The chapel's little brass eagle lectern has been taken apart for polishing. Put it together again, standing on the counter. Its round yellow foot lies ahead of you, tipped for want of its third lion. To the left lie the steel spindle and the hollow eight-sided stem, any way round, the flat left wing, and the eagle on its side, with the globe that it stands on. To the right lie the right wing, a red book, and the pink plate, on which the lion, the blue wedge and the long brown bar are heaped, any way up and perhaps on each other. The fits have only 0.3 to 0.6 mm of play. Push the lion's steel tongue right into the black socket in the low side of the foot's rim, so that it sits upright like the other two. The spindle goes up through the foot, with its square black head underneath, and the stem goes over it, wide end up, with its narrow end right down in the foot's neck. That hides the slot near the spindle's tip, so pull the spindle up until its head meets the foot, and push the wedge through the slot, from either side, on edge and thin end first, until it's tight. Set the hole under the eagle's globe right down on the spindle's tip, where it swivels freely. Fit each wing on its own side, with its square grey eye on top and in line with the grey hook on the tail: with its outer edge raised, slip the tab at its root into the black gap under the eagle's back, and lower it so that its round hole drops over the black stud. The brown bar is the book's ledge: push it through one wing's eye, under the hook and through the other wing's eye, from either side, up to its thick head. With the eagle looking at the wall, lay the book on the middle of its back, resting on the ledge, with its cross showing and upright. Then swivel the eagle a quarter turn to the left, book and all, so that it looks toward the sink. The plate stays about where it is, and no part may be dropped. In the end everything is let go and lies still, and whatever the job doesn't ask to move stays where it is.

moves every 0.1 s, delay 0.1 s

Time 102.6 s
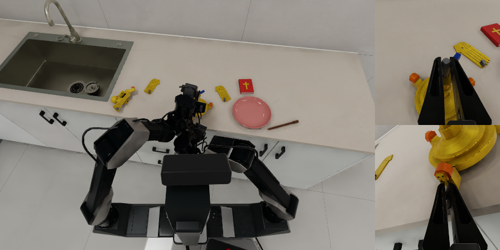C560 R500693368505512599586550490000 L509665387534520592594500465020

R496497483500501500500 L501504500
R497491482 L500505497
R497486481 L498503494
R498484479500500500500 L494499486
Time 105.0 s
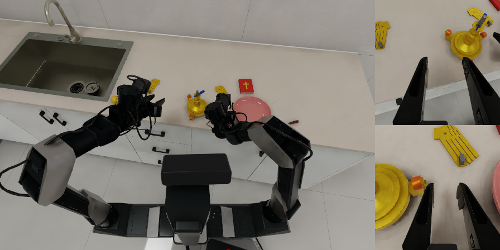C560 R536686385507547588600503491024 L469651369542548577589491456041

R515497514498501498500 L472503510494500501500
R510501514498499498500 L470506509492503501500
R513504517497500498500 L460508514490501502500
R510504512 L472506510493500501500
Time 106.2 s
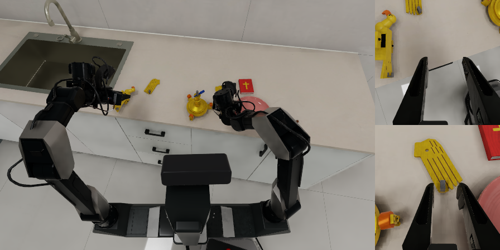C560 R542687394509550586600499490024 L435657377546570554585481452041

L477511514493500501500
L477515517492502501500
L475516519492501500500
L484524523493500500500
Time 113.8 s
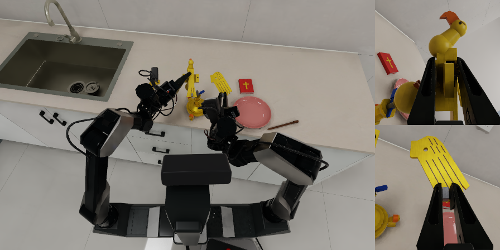C560 R531645367516494598589459483007 L503644391574477564515414452024

L509491496503500494490
L508493497502500494490
L508495497502499495490
L508495497502499496490
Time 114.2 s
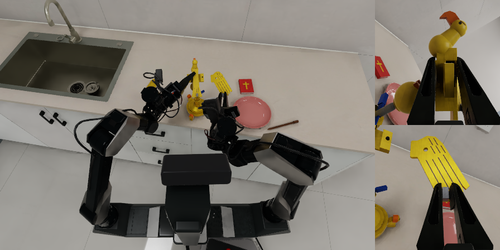C560 R531645367516493598589459483007 L506644390572473564511414451024

L505493497502500496490
L502495498502500497490
L500497499
L500497499
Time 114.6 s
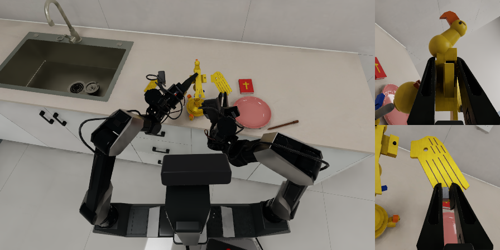C560 R531645367516493598589459483007 L508644390572470563509414450024

L500496499
L499494499
L499493499
L499494499
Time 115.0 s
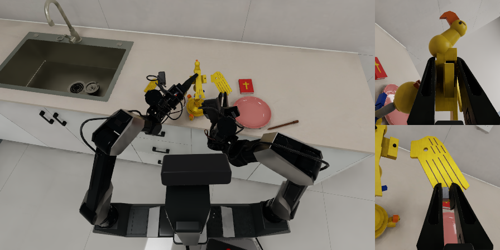C560 R531645367516493598589459483007 L508645390571470563509414450024

L499495499
L499496499
L500497500
hold
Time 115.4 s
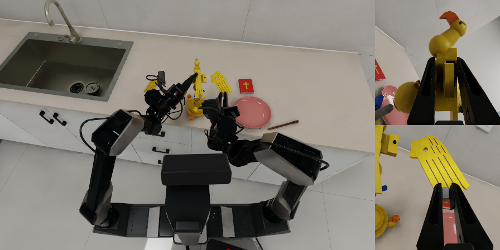C560 R531645367516493598589459483007 L508643389571469563508414449024

hold
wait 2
L499503501
L497504502
L497505502
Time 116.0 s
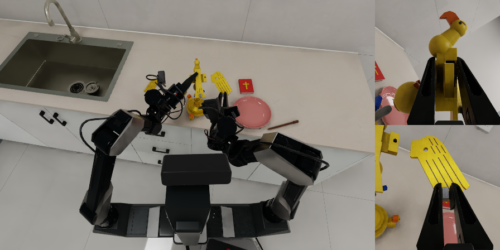C560 R531645367516493598589459483007 L508643389571469563508415449024

L498506501
L498508502
L499509502
L499509502
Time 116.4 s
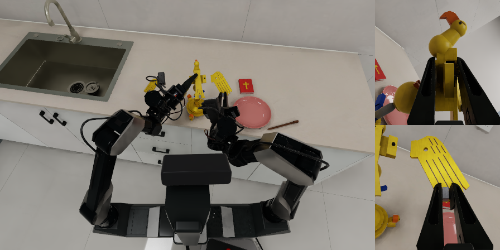C560 R531645367516493598589459483007 L508645390571469563508415449024

L499509501
L499509501
L499510501
L499511502
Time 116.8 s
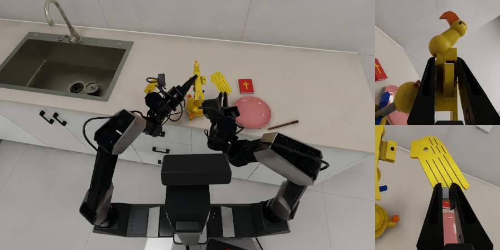C560 R531645367516493598589459483007 L507647389570467563508415448024

L499513501
L499512501
L499510501
L499508502
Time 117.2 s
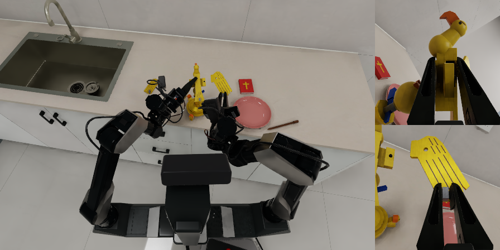C560 R531645367516493598589459483007 L507650390570468563508415448024

L499506501
L499505501
L499503501
L499502501
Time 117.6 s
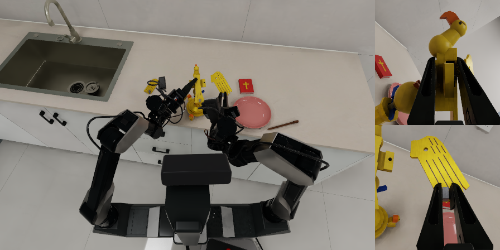C560 R531645367516493598589459483007 L507651390571468563508415448024

L499502501
L499503501
L499502501
L499502501
L499502501
L499502501
L499502501
hold
hold
L500500500
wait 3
R495502500
R491504501
R489506502
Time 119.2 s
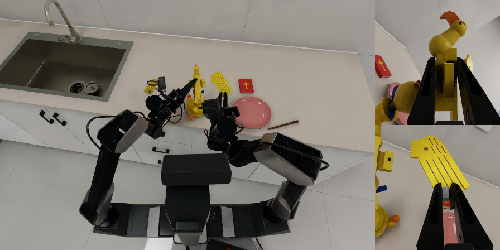C560 R530645367516493598590459482007 L507651390571468563508415448024

R490507502
R491506502
R492505502
R493504502
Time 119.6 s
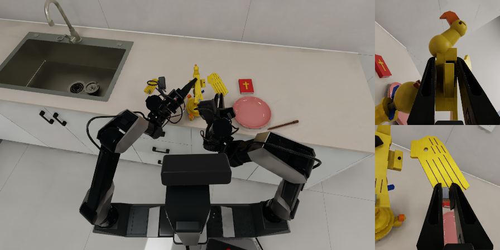C560 R527647368516493598590459482007 L507651390571468563508415448024

R494504502
R494504502
R495504502
R497503501
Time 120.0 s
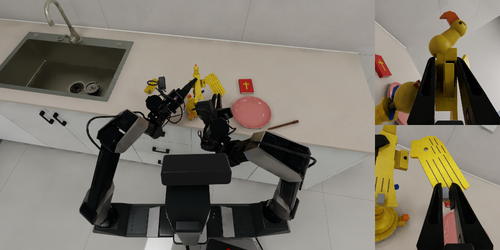C560 R525648368516493598589459483007 L507651390571468563508415448024

R498501501
hold
hold
hold
hold
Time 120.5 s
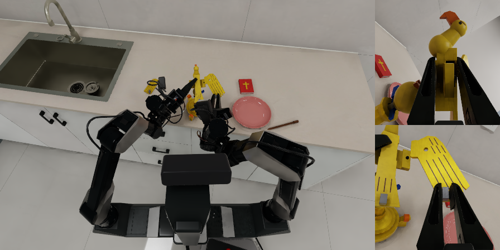C560 R525648368516493598589459483007 L507651390571468563508415448024

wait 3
R499502500
R497503501500499499495
R496505502
R495506502
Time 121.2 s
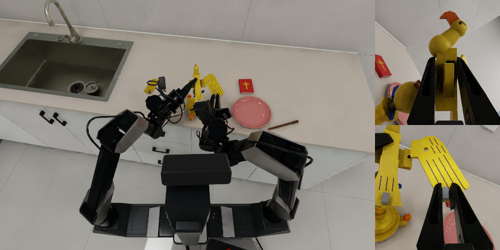C560 R524649368516493598589458482007 L507651390571468563508415448024

R494507502501498499495
R495506502
R496506502
R498504501
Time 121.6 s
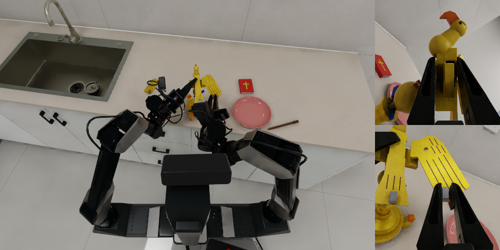C560 R523651369515492599589458483007 L507651390571468563508415448024

R499502501
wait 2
R499501500
R499502501499499501495
R498503501
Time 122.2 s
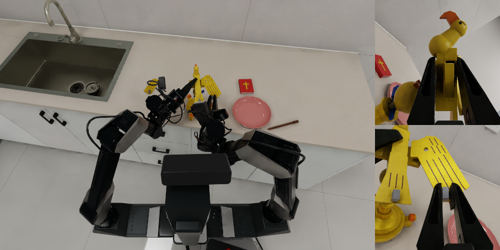C560 R522651369514493599590459484007 L507651390571468563508415448024

R498502501
R497501501
R496501501
R496502501
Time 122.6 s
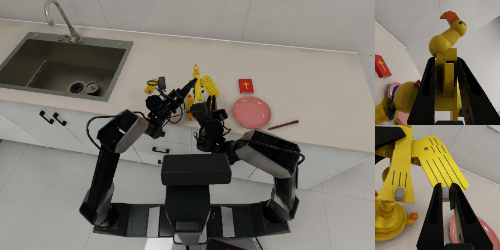C560 R521652370514493599589458485007 L507651390571468563508415448024

R496502500
R498502500500499502495
R499501500500498503495
R501502501500496506495
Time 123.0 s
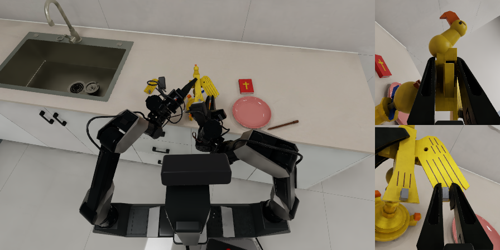C560 R520653370513493599591461485007 L507651390571468563508415448024

R503502501500495509495
R503502501499493510495
R504501501499493510495
R504501502499493510494
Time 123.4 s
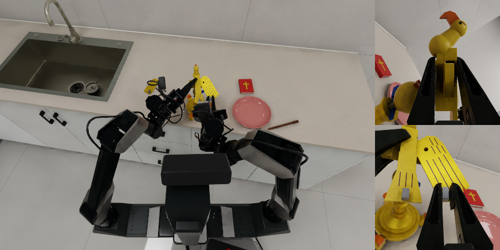C560 R521654371506496600596473493007 L507651390571468563508415448024

R504502502500494511495
R503502502500494511494
R503503502499493510495
R502504502499493509495
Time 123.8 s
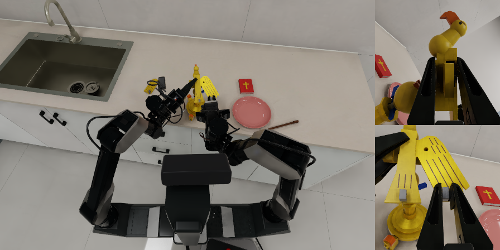C560 R522655371498497600599489502007 L507651390571468563508415449024

R502503502499493510495
R502503501499495507495
R501502500500496504494
hold
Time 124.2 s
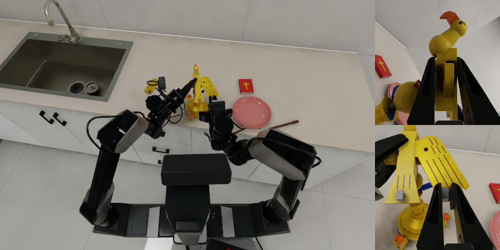C560 R522656372491497600600498509007 L507651390571468563508415448024

hold
hold
hold
R500501500499500501514
R500501500499500500511
